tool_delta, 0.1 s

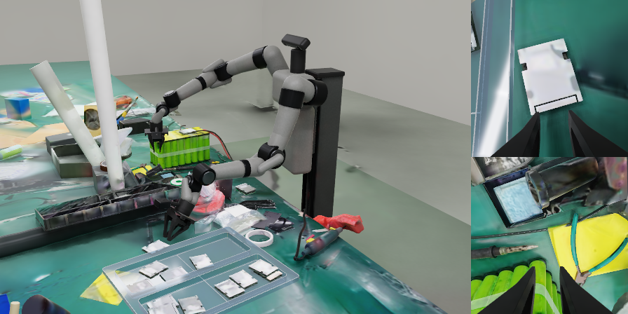R -353 698 2006, -3 100 1, -98 -3 -19, 22. L -226 795 1405, -50 79 -36, -58 0 81, 26. Camera 828, 0 34 94, 100 0 0

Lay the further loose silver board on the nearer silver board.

R500500500500500500502 L500500500500500500501
